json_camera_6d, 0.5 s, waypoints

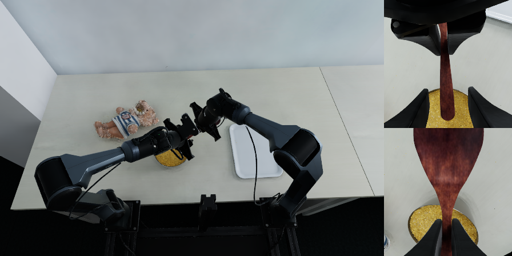R 32 4 867, -22 40 89, 56 80 -22, 8. L -17 34 834, 39 -5 92, 55 81 -19, 40. Camera 931, -1 -49 -87
{"right": {"position": [0.032, 0.004, 0.867], "rotation": [0.796, -0.454, 0.400, 0.564, 0.796, -0.220], "gripper": 0.008}, "left": {"position": [-0.017, 0.034, 0.834], "rotation": [0.739, -0.578, -0.345, 0.549, 0.815, -0.188], "gripper": 0.040}}

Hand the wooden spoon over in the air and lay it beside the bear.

{"right": {"position": [0.032, 0.004, 0.867], "rotation": [0.796, -0.456, 0.399, 0.565, 0.796, -0.218], "gripper": 0.000}, "left": {"position": [-0.015, 0.034, 0.847], "rotation": [0.737, -0.583, -0.342, 0.554, 0.811, -0.187], "gripper": 0.000}}
